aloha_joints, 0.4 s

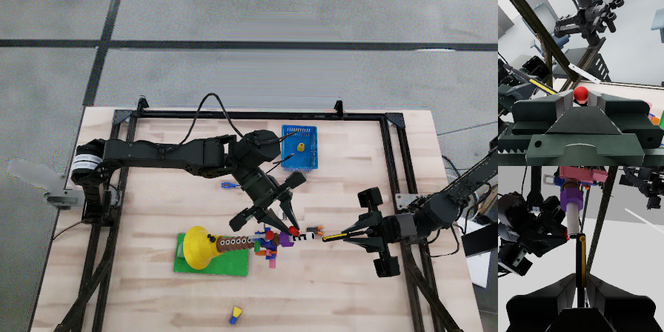R joints 37 46 15 44 25 -15, -118 -181 307, -19 95 23, -98 -15 -15, 12. L joints 3 109 97 -17 48 -129, -105 -62 316, -71 -63 -32, -46 76 -46, 16. Camera -296 25 1045, 42 0 -91, 1 -100 0
[0.052, 1.902, 1.698, -0.304, 0.831, -2.254, 0.20, 0.648, 0.799, 0.266, 0.775, 0.436, -0.261, 0.15]

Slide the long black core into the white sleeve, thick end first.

[0.053, 1.902, 1.698, -0.303, 0.831, -2.254, 0.00, 0.545, 0.796, 0.264, 0.825, 0.257, -0.344, 0.00]
